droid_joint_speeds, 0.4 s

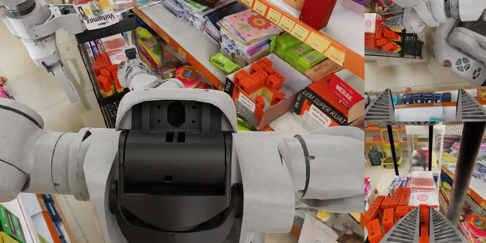R joints -53 9 -46 -102 24 -51 -38, 608 217 155, 84 35 -42, 39 -92 0, 15. L joints -113 61 163 -134 -71 72 -45, 357 317 307, 16 1 -99, -86 -50 -14, 119. Camera -203 -15 840, 63 3 -78, 3 -100 -2

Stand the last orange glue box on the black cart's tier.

[0.03, -0.08, -0.07, 0.07, 0.10, 0.13, -0.05, 0.90, 0.00, 0.00, 0.00, 0.00, 0.00, 0.00, 0.00, 0.01]
